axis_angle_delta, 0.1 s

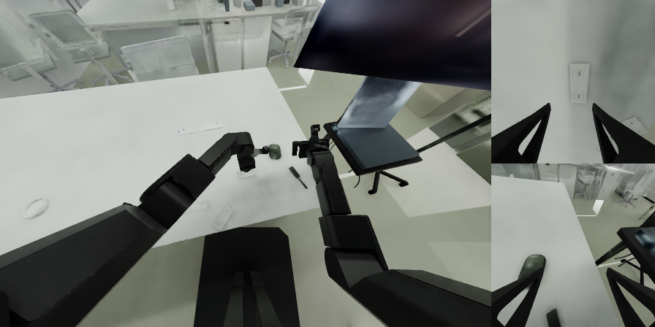R 613 -262 146, 85 -8 -51, 0 -99 15, 99. L 534 18 74, 1 -1 -100, -97 -24 -1, 67. Base. Camera 218 22 650, 49 -1 -87, 0 -100 1

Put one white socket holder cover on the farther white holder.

right position: 0.0 0.0 0.0
left position: 0.0 0.4 -2.0; rotation: 0.80 -0.47 0.37 1.0; gripper: 6.8
base: 0.0 0.0 0.0
